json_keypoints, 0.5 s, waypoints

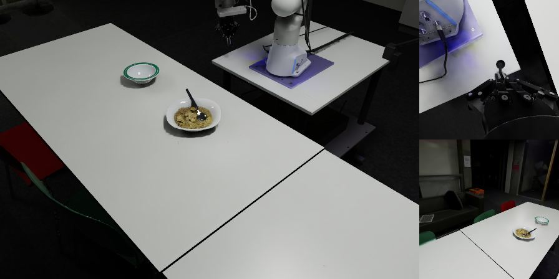R 71 -278 98, 4 23 -97, 90 -43 -6, 6. Camera 1289 896 909, -52 -56 -65, -73 68 0
{"arm": {"points": [66.1, -304.9, 214.8, 59.6, -272.1, 98.8, 83.2, -283.2, 97.3]}}

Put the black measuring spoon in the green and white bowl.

{"arm": {"points": [226.9, -350.0, 214.2, 210.5, -326.8, 97.2, 230.3, -324.1, 96.6]}}
